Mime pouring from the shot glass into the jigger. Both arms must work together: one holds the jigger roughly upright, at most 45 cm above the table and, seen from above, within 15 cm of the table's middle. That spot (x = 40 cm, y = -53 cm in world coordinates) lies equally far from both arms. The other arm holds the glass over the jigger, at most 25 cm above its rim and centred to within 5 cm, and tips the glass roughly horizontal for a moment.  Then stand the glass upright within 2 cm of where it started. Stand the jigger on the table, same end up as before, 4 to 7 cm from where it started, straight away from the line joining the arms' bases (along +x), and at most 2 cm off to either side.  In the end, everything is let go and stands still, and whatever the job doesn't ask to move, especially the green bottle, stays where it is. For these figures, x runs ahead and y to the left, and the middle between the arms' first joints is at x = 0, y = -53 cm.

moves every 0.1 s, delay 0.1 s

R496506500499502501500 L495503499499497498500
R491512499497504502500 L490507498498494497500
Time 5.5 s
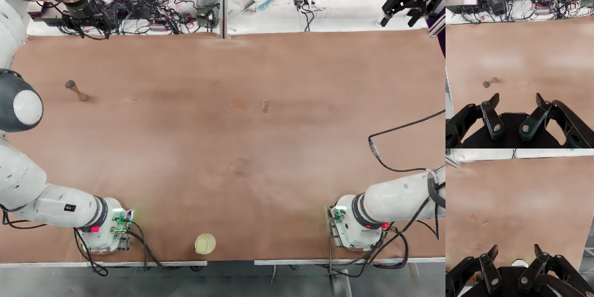C570 R636645404497599487600503503085e634595296 L373679428492600501600508503085e374602309

R482524499495508503500 L480513495495488493500
R473534499492512505500 L473519493493483490500
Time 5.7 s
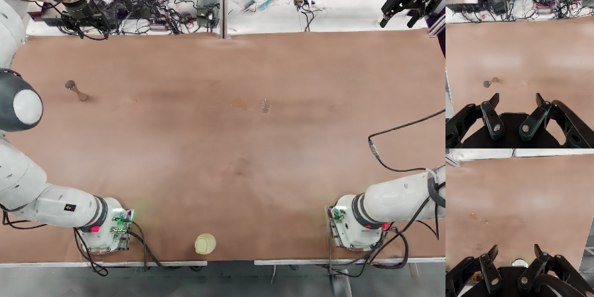C570 R636646404497599486600503503085e634595296 L372679428492600500600508504085e374602309

R463545500490516507500 L464523491491478487500
R458552501489519509500 L458524491490475486500
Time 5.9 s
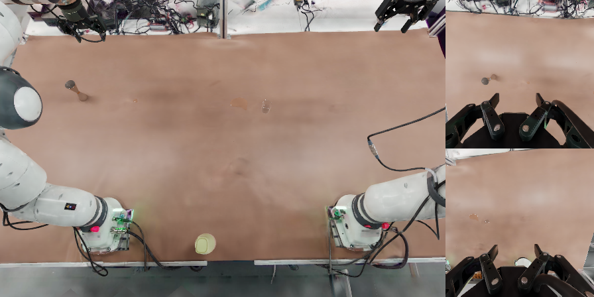C570 R632652403494598482600505496085e634595298 L367683426498600496599503513085e372603310

R456555502489521509500 L455523491490473485500
R457556502488521509500 L455521493489472484500
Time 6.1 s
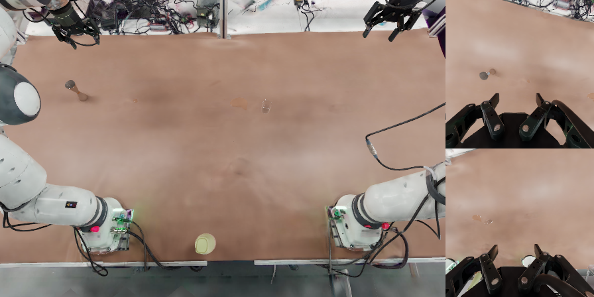C570 R627660403489596476599508487085e634596301 L360687424506599491597497526085e370604312

R457555502488522509500 L456520494489472484500
R456554502488522509500 L457519495489472484500
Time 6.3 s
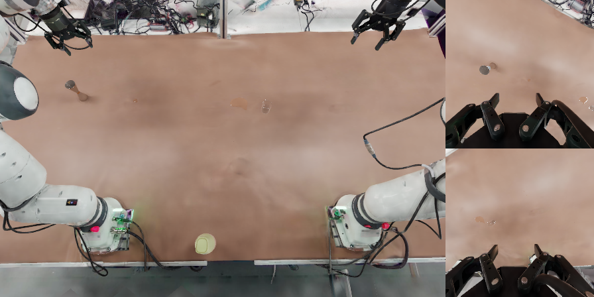C570 R622667403484595472597511479085e633597303 L354690422513599489593492536085e367605314

R456553502488522508500 L457519496489472485500
R456553502488522508500 L456518496489473485500
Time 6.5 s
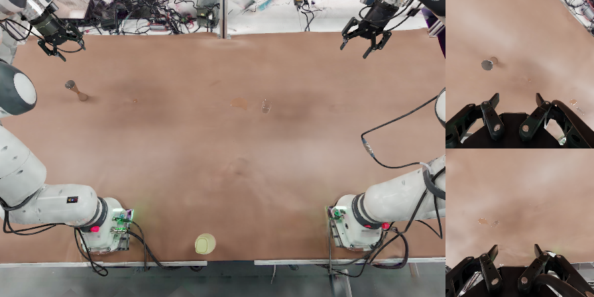C570 R615678403475591467593513466085e633599307 L345695420525596486584486553085e362608318

R455552502488522508500 L456518497489473485500
R455552502488522508500 L456518497489473484500
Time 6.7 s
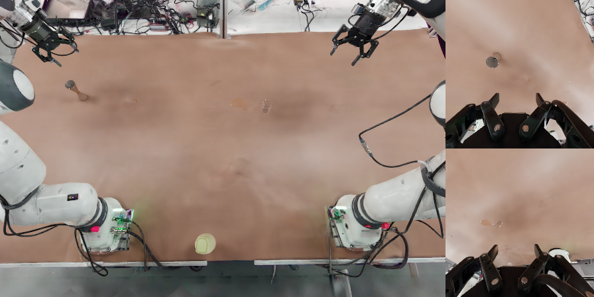C570 R609686403468588464589514456085e633601311 L337698418535593485574483565085e358611321

R456552502488522508500 L455518497489473484500
R456552502488522508500 L454519498489473484500
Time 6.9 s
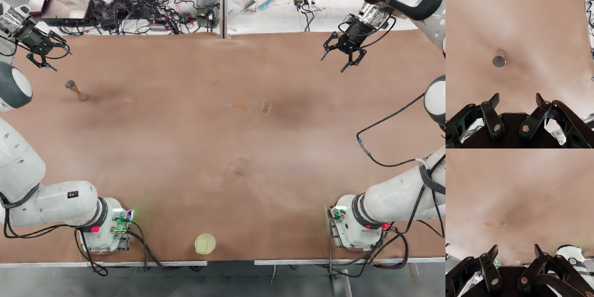C570 R603695403461584462583514446085e632603314 L330701416544589485563481576085e353615323

R456552501488522508500 L454519498489473484500
R456552501488522508500 L454520498489473484500
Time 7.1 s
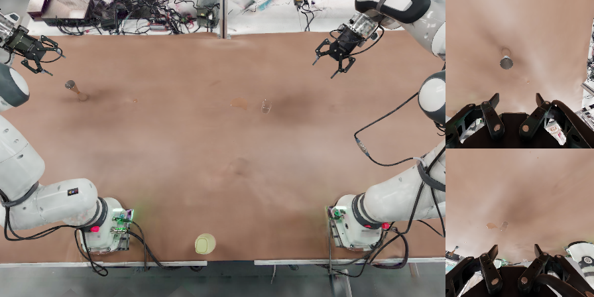C570 R596703403454580461576514437085e632606318 L323705415553584488550481585085e347619325

R456552500487522508500 L455522498488473484500
R455552500487522508500 L456523498488473484500
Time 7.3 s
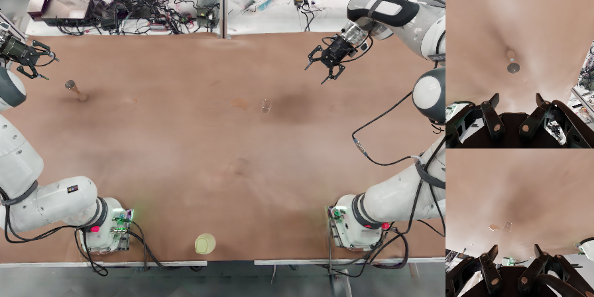C570 R590712403447575461569512429085e631608321 L315709413561579492535482592085e340624327

R455551499487522508500 L458527499489473484500
R455551499487522508500 L460530500489474484500
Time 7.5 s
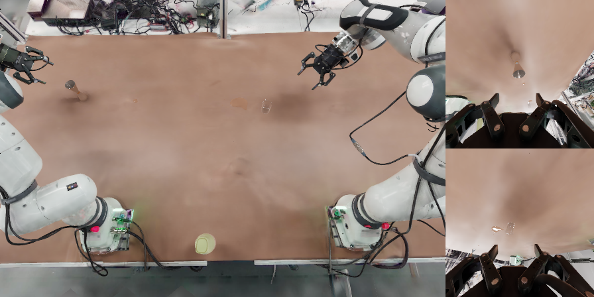C570 R584720403440570462561510421085e630611324 L308713412568573497520485597085e334630327

R458547498487521507500 L469533501489476485500
R461543497488519506500 L478535502490477486500
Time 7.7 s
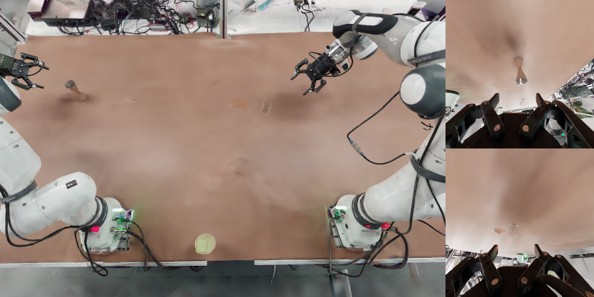C570 R578729402433565464552507415085e630614328 L302719410574568503505489599085e329635327

R466535497490516505500 L492531506492481488500
R471528498493513504500 L503526508493483489500
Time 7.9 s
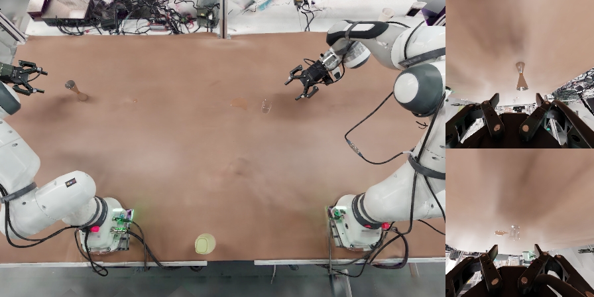C570 R573734401429562466547504412085e629617330 L299723410577564508496493600085e325639327

R477519499495510502500 L510518510496489493500
R482512500497507501500 L513514510498493496500
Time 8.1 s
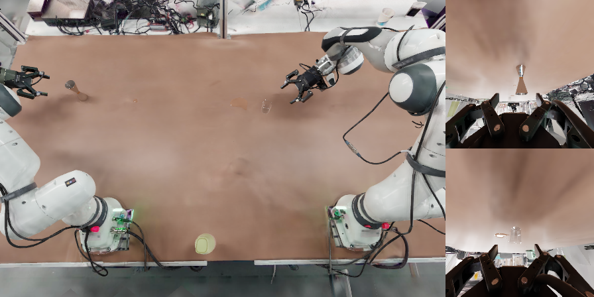C570 R568741400425558468541501409085e628620333 L298730410580559512486498599085e323643328

R488504501499505500500 L510506509499495498500
R492499502499504500500 L506500507499496499500
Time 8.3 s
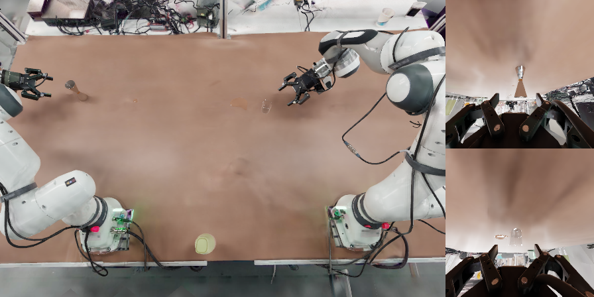C570 R566744399425557468539500408085e628621334 L300732410581558513484500599085e323644328

R494497503500504500500 L503498506499497500500
R495496503499504500500 L502497505500497500500
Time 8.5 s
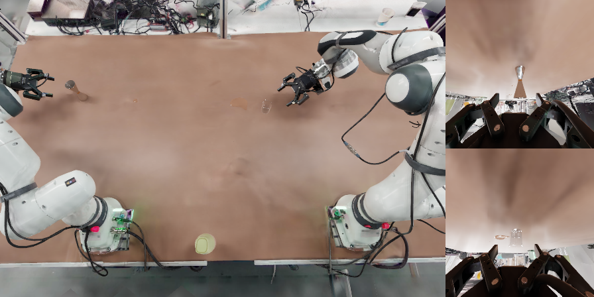C570 R566744399425558468539500408085e627622334 L301733411581557513484500599085e323644328

R495496503499504500500 L502497505
R495496503499504500500 L502497505
R495496503500504500500 L503497505
R495496503500504500500 L503497505
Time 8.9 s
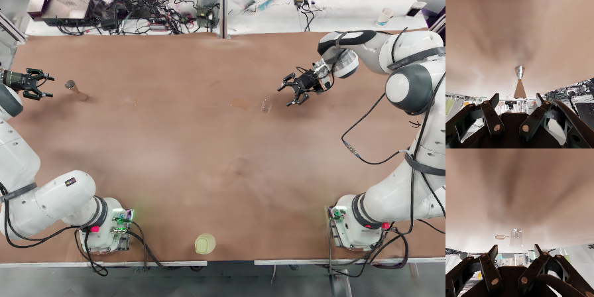C570 R566744399424557469538500408085e627622334 L300733411581557514483500599085e323644328

R496497501 L503497504
R497497500 L503497503
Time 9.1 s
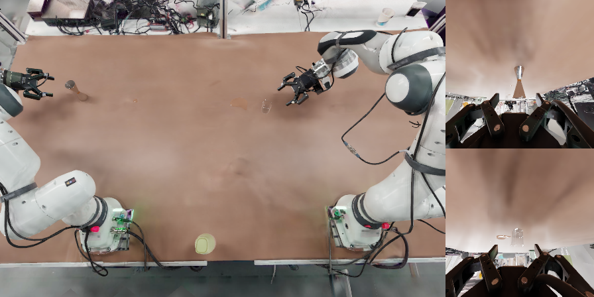C570 R565744400424557469538500407085e627622334 L300733411581557514483500599085e323644328

R497497499 L503497503
R497497499 L503497503
R497497499 L503497502
R497497500 L503497502
R497497500 L503497502
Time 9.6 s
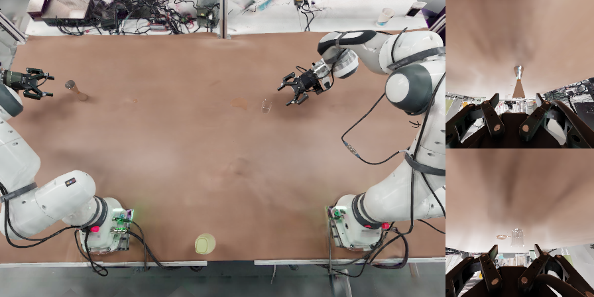C570 R565744400424557470537500407085e627622334 L300733412581557515482500598085e323644328

R498497499 L502496501
R498496499 L502496501
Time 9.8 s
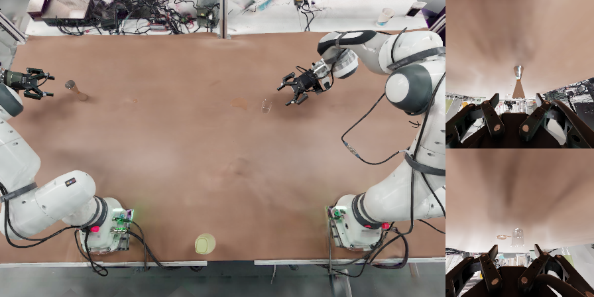C570 R565744400424557470537500407085e627622334 L301733412581557515482500598085e323644328

R498496499 L502496501
R499496499 L502496501
R499496499 L502496501
R499496499 L501497500
R499496499 L501498499
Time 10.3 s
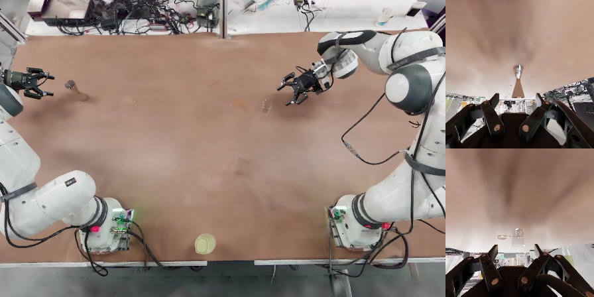C570 R565744400424557470536500407085e627622334 L301733412581557515482500598085e323644328

R499496498
R499496498
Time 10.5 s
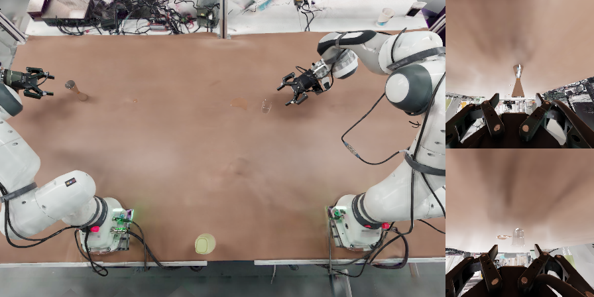C570 R565744400424557471536500407085e627621334 L301732412581557515481500598085e323643328

R500497498
R500497499
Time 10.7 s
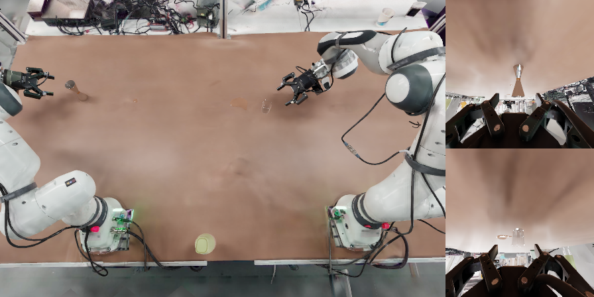C570 R565744400424557471536500407085e627621334 L301732412581557516481500598085e323643328

R500498499
R500498499
R500498499
R494501496 L505504502
R488505494 L510509503
R476514488 L521518506
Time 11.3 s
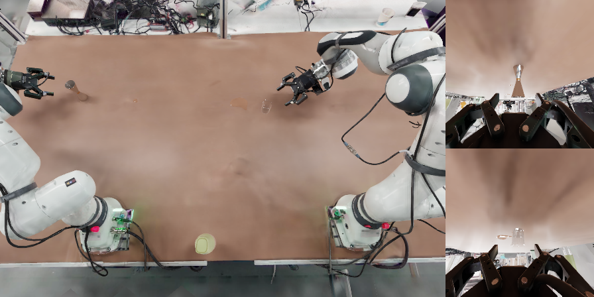C570 R564744400423557471535500406085e627621334 L301732412581557516481500598085e324643328

R466522484 L530525507
R464526484 L533526507
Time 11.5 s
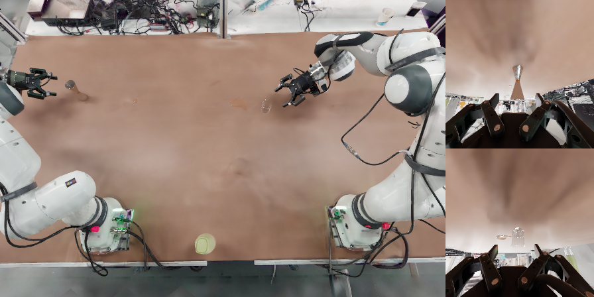C570 R561745398423557471535499406085e626621334 L304735413580558516480501598085e325643329

R466528486 L533523506
R474525491 L526516503
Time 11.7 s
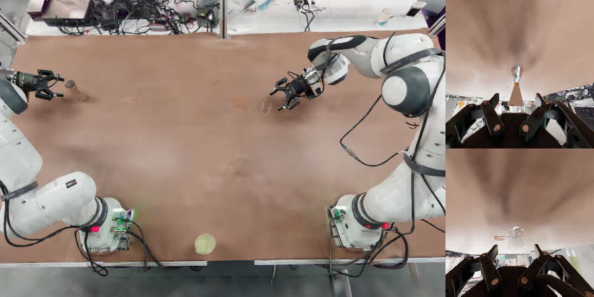C570 R555748395424558471534499406085e623621333 L309740415580558515480502598085e327643331

R482522496 L519510501
R490516500 L511504500503501499500
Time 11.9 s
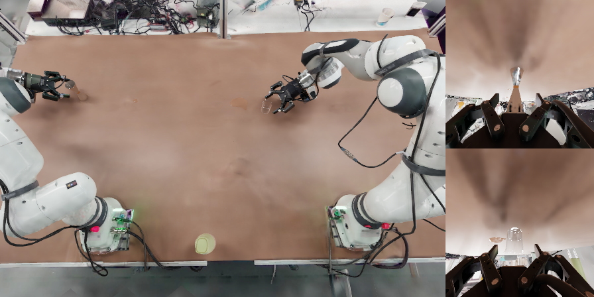C570 R550751393424559471535498406085e621622334 L314743416580558515480503598085e329642332

R494513503501498503500 L507501500503501499500
R496509505502498503500 L503499500503501500500
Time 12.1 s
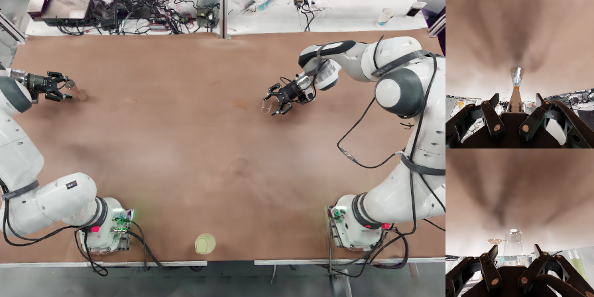C570 R549753392424559471534498406085e620623334 L315744415580558515480503598085e330642332

R497508506502498503500 L502499500503502500500
R497507506502498503500 L502499501503502500500
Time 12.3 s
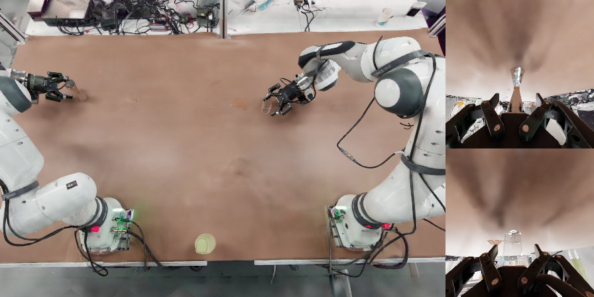C570 R549753391424559471535498406085e620623334 L315744415580558515479503598085e330642332

R497506506502498503500 L503499501503502500500
R497506506502498503500 L503500501503502500500
R497506506502499503500 L503500501503502500500
R497507506502499503500 L502500500503502500500
R497507506502498502500 L502500500503502500500
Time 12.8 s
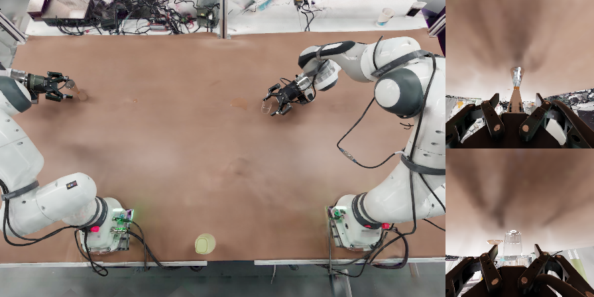C570 R549753391424558471534498406085e620623334 L315744415580558515480503598085e330641332

R497507505502498502500
R497507505502498502500
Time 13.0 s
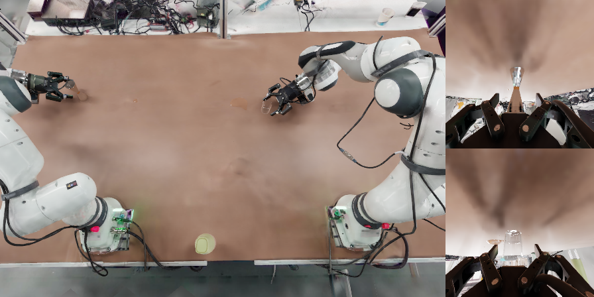C570 R549753392424558471534498406085e620623334 L316744416580558515480502598085e330641332

R497507505502498502500
R497507505502498502500
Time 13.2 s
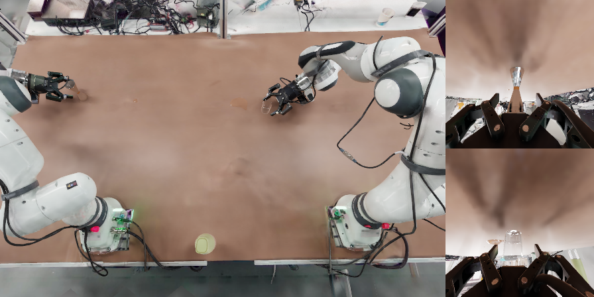C570 R549753392424558471534498406085e620623334 L316744416580558515480501598085e330641332

R498507506502498502500
R498507506
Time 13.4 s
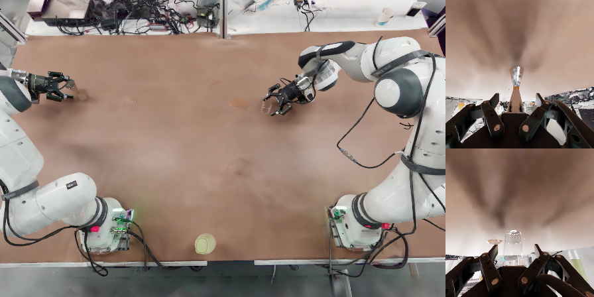C570 R549753391424558471535498406085e620624335 L316744416580558515481501598085e330641332

R498506506
R498504505 L498499499
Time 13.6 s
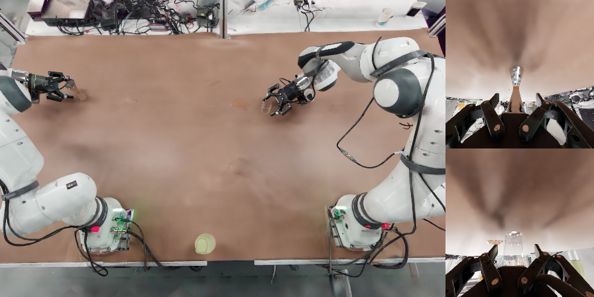C570 R549754392424558471535499406085e620624335 L316744416580558515481500598085e330641332

R498502504
R499501503
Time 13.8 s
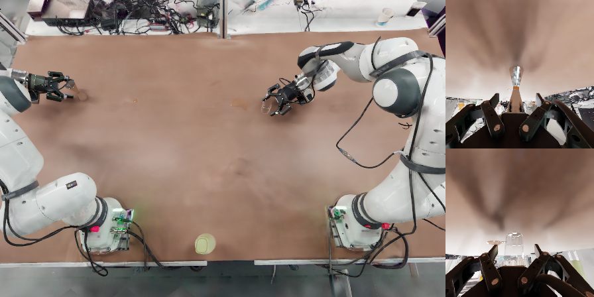C570 R548754392424558471536499407085e620625335 L316744416580557516481500598085e330641332

R499501502
hold
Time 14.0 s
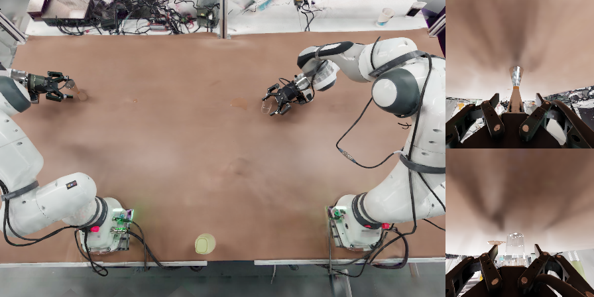C570 R548755393424558471536500407085e620625336 L316744416580557516481500598085e330641332

hold
hold
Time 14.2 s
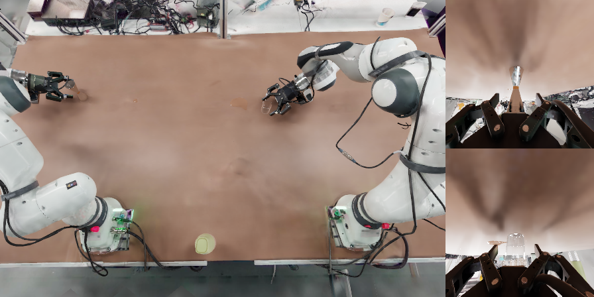C570 R548755393424558471536500407085e620625336 L316744416580557516481500598085e330641332

hold
R500499500499500501460 L500500499500500500460
R500499500499500501460 L500500499500500500460
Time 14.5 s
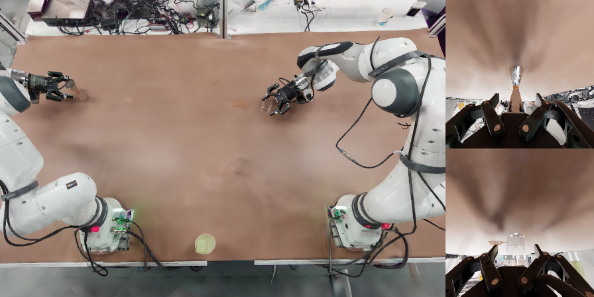C570 R548755393424558471536500407084e620626336 L316744416580557516481500598085e330641332

R501499500499500501460 L500500499500500500460
R501499500499500501460 L500500499500501500460
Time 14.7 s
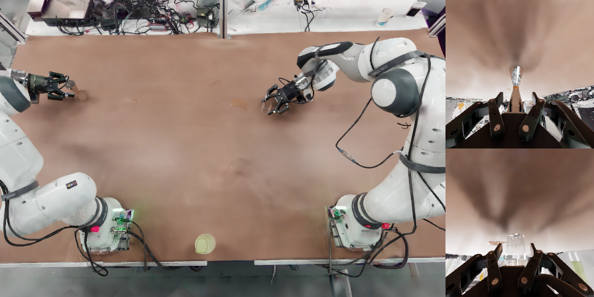C570 R548755393424558471536500407060e620626336 L316744416580557516481500598062e330641332

R501498499499500501460 L500500499500501500460
R501498499499500501460 L500500499499501500460
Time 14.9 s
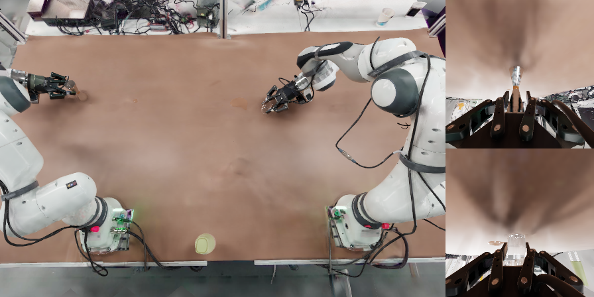C570 R548755393424558471536500407044e620626336 L316744416580557516481500598036e330641332

R501498499499500501460 L500501499499500500471
R501498499499500501460 L500501499499500500471
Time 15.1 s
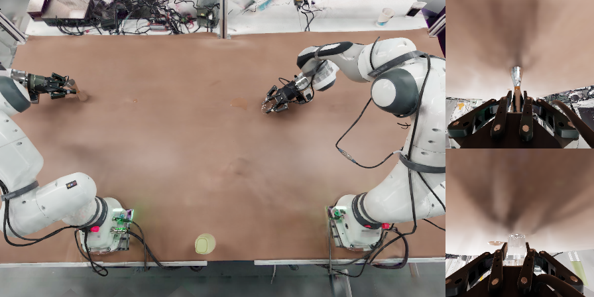C570 R548755393424558471536500407044e620626336 L316744416580557516481500598029e330641332

R501498499 L500501499499500500471
R501498499
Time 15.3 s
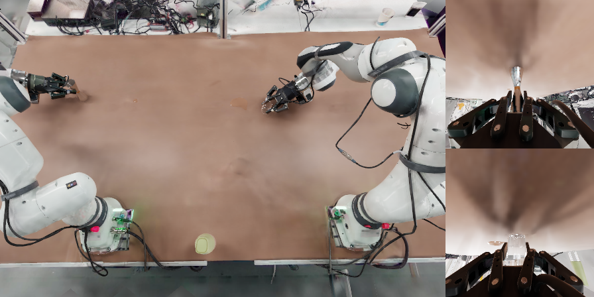C570 R548755393424558471536500407044e620626336 L316744416580557516481500598029e330641332

hold
hold
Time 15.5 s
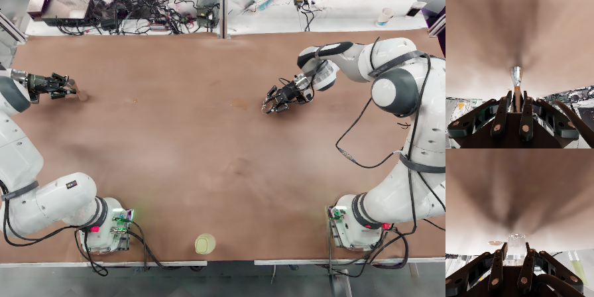C570 R548755393424557471536500407044e620626336 L316744416580557516481500598029e330641332

hold
R499495500 L500494499
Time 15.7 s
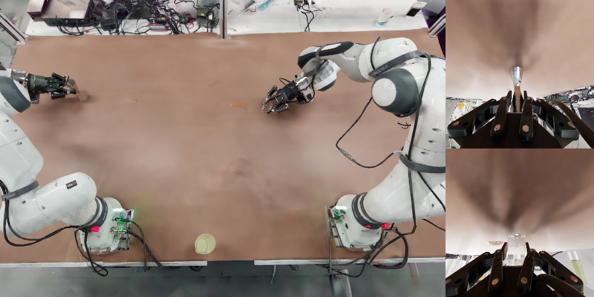C570 R548755393423557470536499407044e620626336 L316744416580557516481500598029e330641332

R499491500 L500487499
R499482500 L505471498
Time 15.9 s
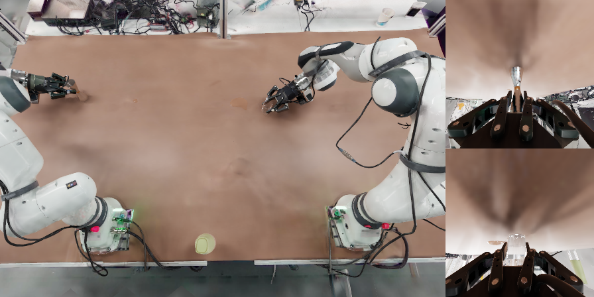C570 R548755393423557470536500407044e620626336 L316744416580557516481500598029e330641331

R499472499 L509455497
R498458498500501499490 L532445491499502499490
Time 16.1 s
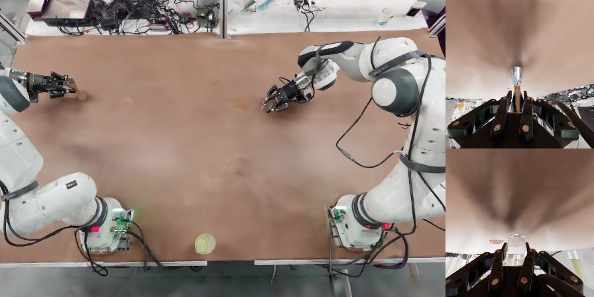C570 R548754393423556470536500407044e621626336 L316741416580557516481499598029e330639331

R497447497500503498490 L553442486498503499490
R495440494500503497490 L574454480498503500490
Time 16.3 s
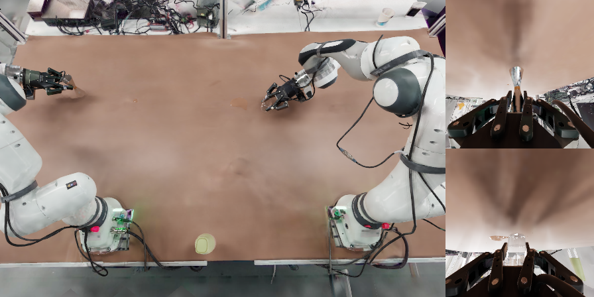C570 R547749395422556470536501407044e621624335 L318734416581557516481498598029e332634329

R493438489499504497490 L587466477498503500490
R489440485499504497490 L592480475498502501490
